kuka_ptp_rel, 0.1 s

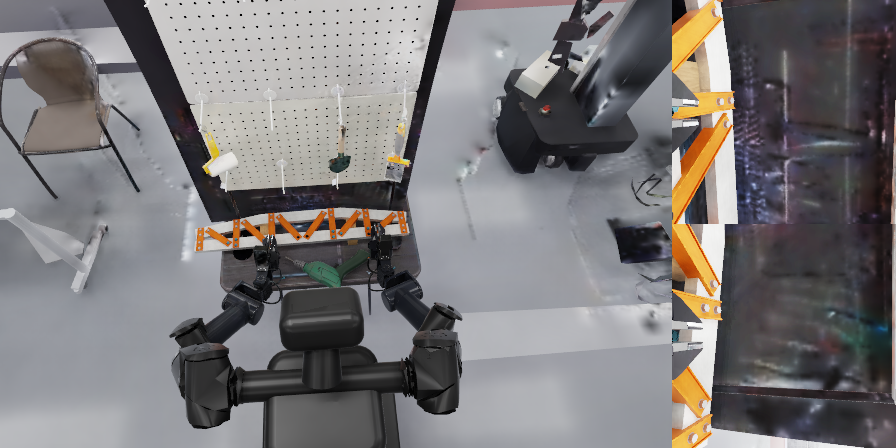R joints -27 -19 57 -44 -46 -30 -21, 602 -207 97, 98 3 -18, 3 -100 0, 9. L joints -26 27 -65 -60 49 -24 27, 575 187 99, 97 -7 -22, -7 -100 0, 9. Camera -129 -26 1452, 49 -2 -87, -5 -100 -1

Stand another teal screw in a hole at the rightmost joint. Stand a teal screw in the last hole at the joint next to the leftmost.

R: PTP_REL {A1 0.01, A2 0.16, A3 -0.17, A4 0.27, A5 -0.44, A6 0.23, A7 0.61}
R: GRIP(0.0)
L: PTP_REL {A1 0.06, A2 -0.13, A3 0.08, A4 0.03, A5 0.71, A6 0.11, A7 0.05}
L: GRIP(0.0)
